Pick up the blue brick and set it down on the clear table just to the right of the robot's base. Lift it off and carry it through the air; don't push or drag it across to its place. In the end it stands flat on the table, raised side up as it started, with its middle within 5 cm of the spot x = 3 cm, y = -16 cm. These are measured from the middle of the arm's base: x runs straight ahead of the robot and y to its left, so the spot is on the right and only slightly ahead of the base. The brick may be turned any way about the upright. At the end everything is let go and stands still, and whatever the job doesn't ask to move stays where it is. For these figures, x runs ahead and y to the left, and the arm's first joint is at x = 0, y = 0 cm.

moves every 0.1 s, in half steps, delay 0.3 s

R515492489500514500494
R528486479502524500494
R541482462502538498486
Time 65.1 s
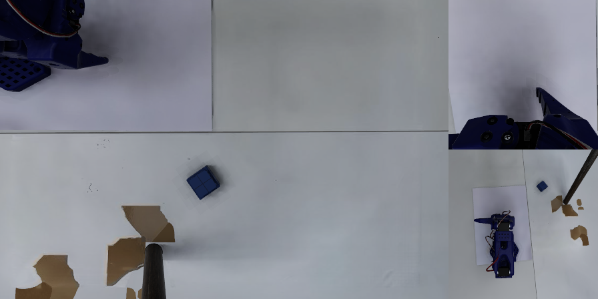C591 R464599280528596497491500400114

R547482449504550498489
R544484438504552498483
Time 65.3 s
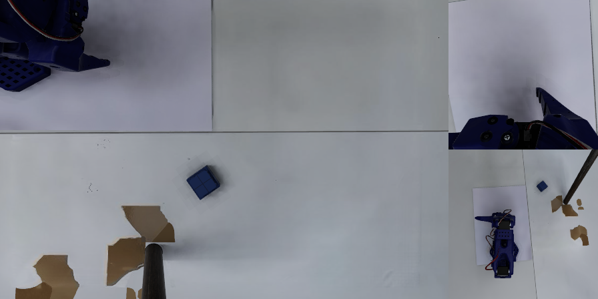C591 R466598278528596495484500401110

R538488432504552498488
R531492425504552496482
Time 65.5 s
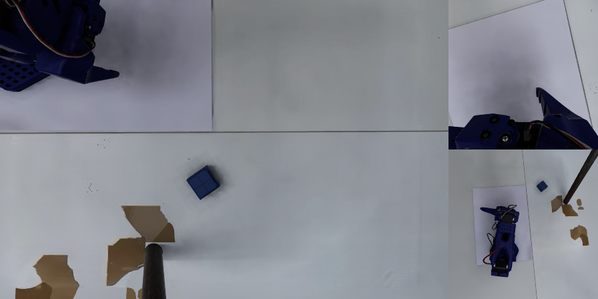C591 R470596273528596492468501405102

R527494419504552496488
R519498424504548496483
